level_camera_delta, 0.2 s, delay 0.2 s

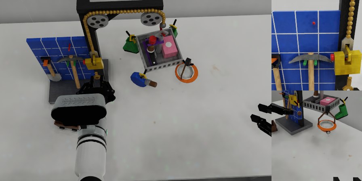R 282 652 223, -63 58 52, 64 0 77, 26. L -96 687 321, -4 45 89, 100 -2 6, 16. Camera 794, 0 92 40, 100 0 0

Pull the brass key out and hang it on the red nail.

R500500500500500500501 L490473482511477448485
